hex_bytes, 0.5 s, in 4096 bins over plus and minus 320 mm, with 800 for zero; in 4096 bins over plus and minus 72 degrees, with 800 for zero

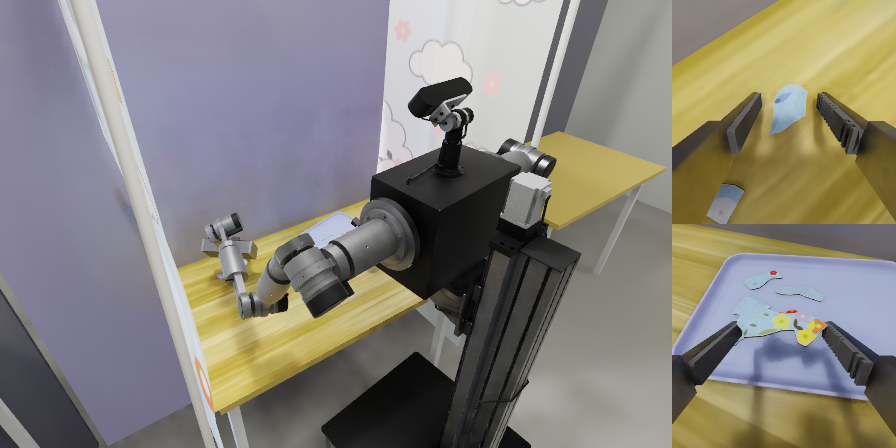R 28 889 1209, -66 61 44, 57 1 82, 67. L -337 917 1118, 6 80 59, 100 -1 -9, 45. Camera 940, 0 56 83, 100 0 0

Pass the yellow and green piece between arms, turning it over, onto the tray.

7C580482E8017FC8066377FC8018018027FA7FFA66
